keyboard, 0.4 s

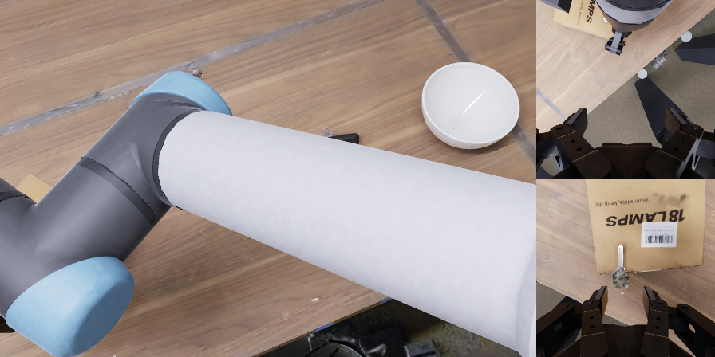R -241 658 188, 0 100 0, 63 0 78, 41. L -286 496 66, 1 100 -4, 95 -2 -30, 85. Camera 802, 0 89 45, 100 0 0

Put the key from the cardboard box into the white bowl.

R> a1 f3 s3
